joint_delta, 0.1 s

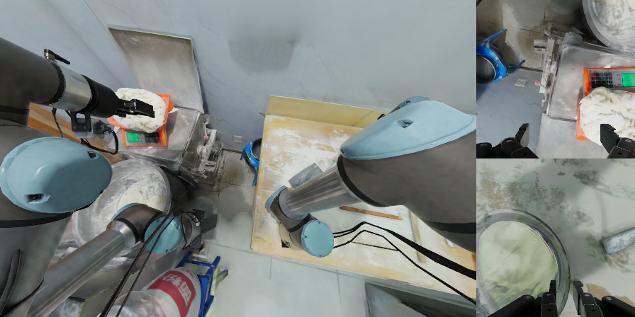R joints 39 -81 114 -134 -96 -61, 420 -631 120, 3 -21 -98, -16 97 -21, 24. L joints 73 -127 113 -102 -82 -15, 363 338 412, 46 0 -89, -1 100 0, 87. Camera 70 14 754, 39 1 -92, 2 -100 0

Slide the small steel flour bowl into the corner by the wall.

R498512507481501498501 L500500500500500500501
